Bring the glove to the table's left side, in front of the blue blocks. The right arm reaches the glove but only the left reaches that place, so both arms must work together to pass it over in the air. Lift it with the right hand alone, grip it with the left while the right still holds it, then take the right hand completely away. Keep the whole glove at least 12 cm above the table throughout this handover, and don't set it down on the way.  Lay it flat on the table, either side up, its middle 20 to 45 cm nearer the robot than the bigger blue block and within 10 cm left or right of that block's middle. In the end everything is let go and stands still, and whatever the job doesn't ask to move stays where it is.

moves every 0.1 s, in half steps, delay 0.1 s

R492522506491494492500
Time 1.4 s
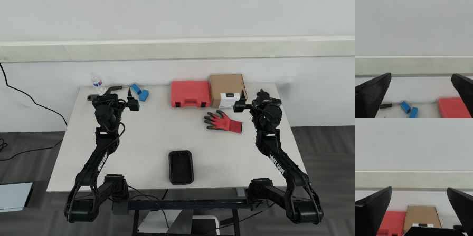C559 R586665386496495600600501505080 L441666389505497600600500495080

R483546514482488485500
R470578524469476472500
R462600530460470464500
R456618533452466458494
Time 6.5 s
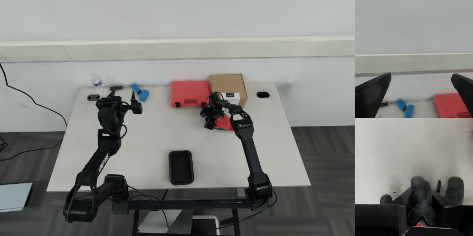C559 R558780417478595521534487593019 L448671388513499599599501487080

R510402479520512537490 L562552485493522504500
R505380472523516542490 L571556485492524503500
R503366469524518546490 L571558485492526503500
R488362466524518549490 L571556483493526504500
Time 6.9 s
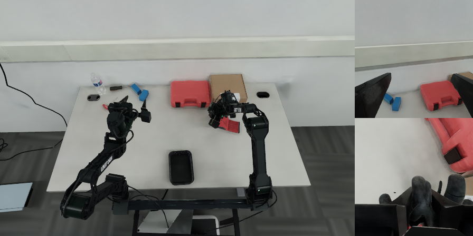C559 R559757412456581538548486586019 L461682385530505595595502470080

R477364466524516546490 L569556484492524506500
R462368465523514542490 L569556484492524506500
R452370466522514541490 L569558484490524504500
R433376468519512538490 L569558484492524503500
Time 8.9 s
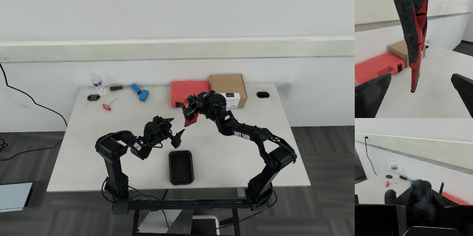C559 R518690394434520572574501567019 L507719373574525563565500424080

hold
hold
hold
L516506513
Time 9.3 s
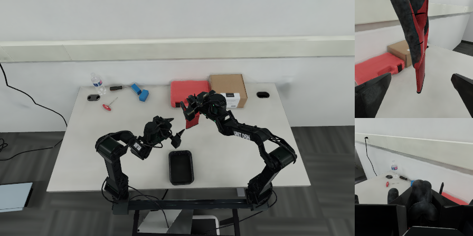C559 R518690394434520573574501567019 L507719373574525563565500424080

L533512527500502500500
L553514543500504500489
L561520552500502500489
L563518553500502500484
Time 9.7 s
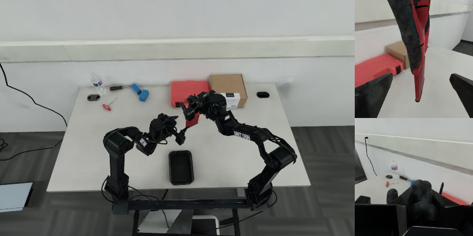C559 R518690394434520572574501567018 L516722381575525561563500422070

L560518550500502500489
L546514539499500499489
L534510528499500499494
L517504514500500500460
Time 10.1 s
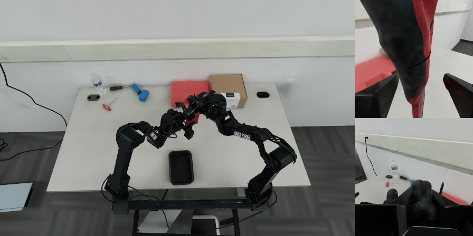C559 R518690394434520572574501567018 L526726389576525560562500422056

L504500507500500500460
L501500501500500500460
L501498501500500500475
L501498501500498500489
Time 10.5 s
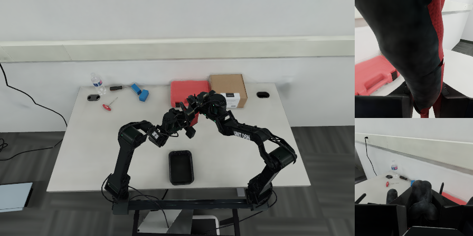C559 R518690394434520572574501567018 L526726389575526560563500422009

L500498500500500500491
L500498500500500500491
L500500500500500500491
hold
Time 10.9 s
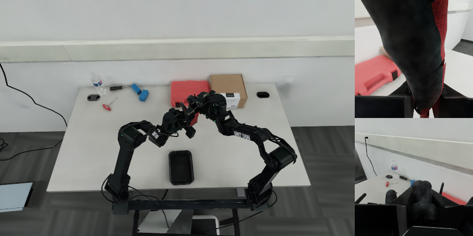C559 R518690394434520572574501567018 L526726389575526561563500422009

hold
hold
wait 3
R500500500500500500532
R500498500500500500532
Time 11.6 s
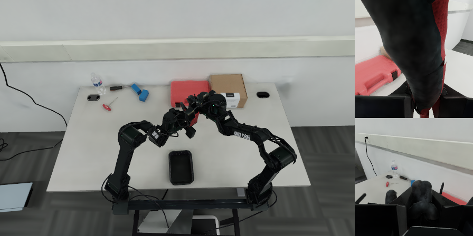C559 R518690394434520572574501567023 L526726389575526561563500422009

R501500501500500500526
R499498501501500501507
R499500501
hold
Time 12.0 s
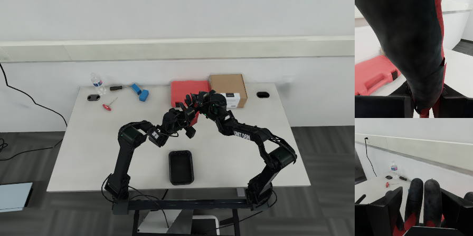C559 R518689394434519573574501567048 L526726389575526561563500422009

hold
R517498480
R532492462
R566488447500508500506 L477500509493492493491
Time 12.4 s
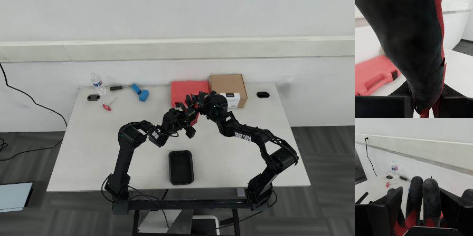C559 R521689390434519573574501567048 L526726389575526561563500422009

R590484440500516500506 L452500517484482487491
R617486447500528500514 L415500529469470478491
R628490458500538500511 L393502535460462472491
R631492464500542500516 L376504540455456469491
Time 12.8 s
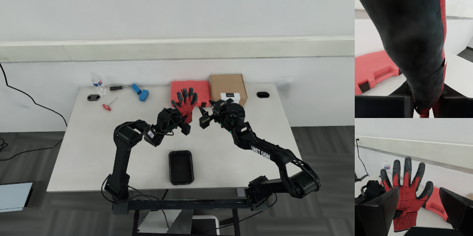C559 R543685380448519583585501553063 L511726395566528569575477438009

R627490462500540500511 L373506541453454468491
R603492470500532500512 L381516540450452468491
R580492475500526500506 L390526538447452468491
R541494487501514501500 L407538535449452469491
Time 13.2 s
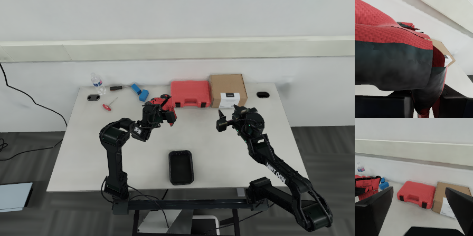C559 R564683374469519593595501532078 L488729402549542577581446478009

R516498496 L415546535449450472491
L431560530447450474491
L439570527445452474491
L446576526446452475491
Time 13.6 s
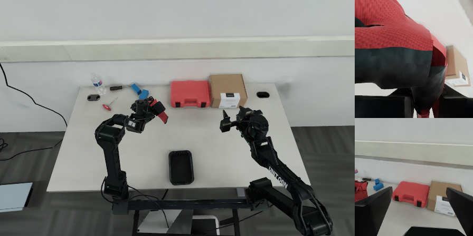C559 R566683373471519594596501529078 L473740408531562572568433529009

L449574526446452475491
L449580523446450475491
L449584520446450475491
L453602496469468480491
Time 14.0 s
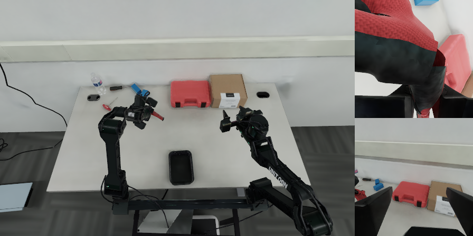C559 R566683373471519594596501529078 L462756412521582553539443572009

L460616472493484487491
L464608451508496491491
L463590444514500494491
L469564452514502494491
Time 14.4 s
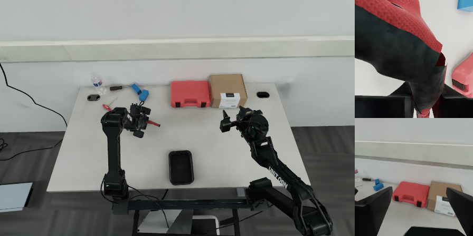C559 R566683373471519594596501529078 L455776404523580556529440574009

L476546462510500496491
L483534472507500496491
L484532473507500499491
L491520483
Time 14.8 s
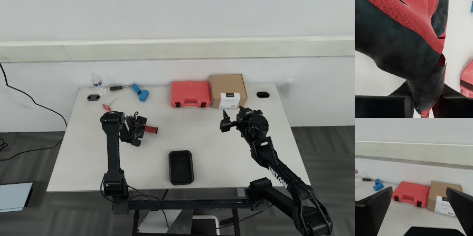C559 R566683373471519594596501529078 L450784398525575561528434570009

L497506494
hold
hold
L501500499500500500523
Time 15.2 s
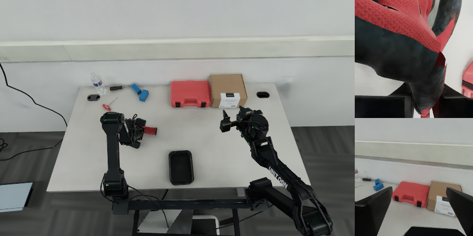C559 R566683373471519594596501529078 L450785397525575561528434570009

L500502500499500499523
L500502497499500499518
hold
hold
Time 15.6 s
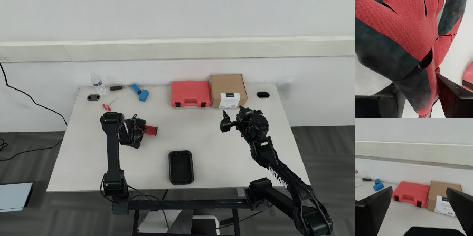C559 R566683373471519594596501529078 L450785397525575561528434570031

hold
hold
L491492477
L481486453
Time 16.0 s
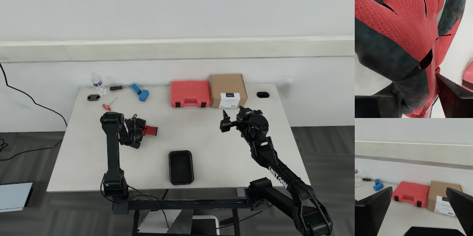C559 R566683373471519594596501529078 L450784396525575561527434570031

L474458429496500501511
L470432420494502503511
L474400438490502504530
L481380456486500506524
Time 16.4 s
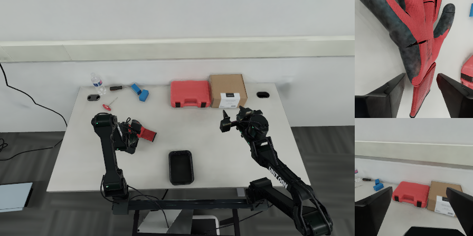C559 R566683373471519594596501529078 L444771382524577559529436572050

L490390470487500504529
L491410475490500504517
L494452486494500503509
L499484496
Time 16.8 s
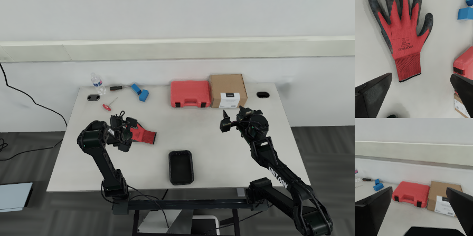C559 R566683373471519594596501529078 L442753377523583552530444577078

hold
hold
hold
hold
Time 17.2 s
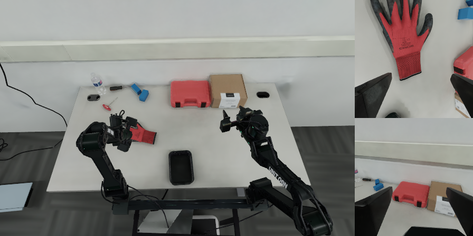C559 R566683373471519594596501529078 L442753377522583552530444577078

hold
hold
hold
hold
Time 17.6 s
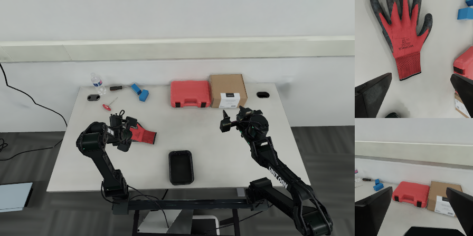C559 R566683373471519594596501529078 L442753377522583552530444577078

hold
hold
hold
hold
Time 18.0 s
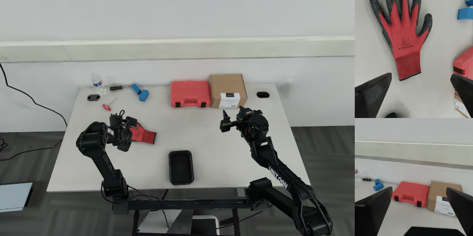C559 R566683373471519594596501529078 L442753377522583552530444577078

hold
hold
hold
hold
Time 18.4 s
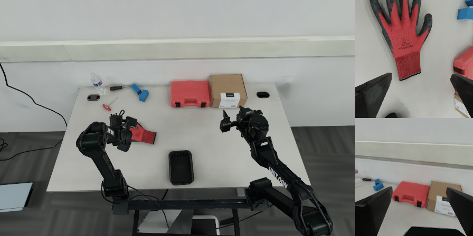C559 R566683373471519594596501529078 L442753377522583552530444577078

done
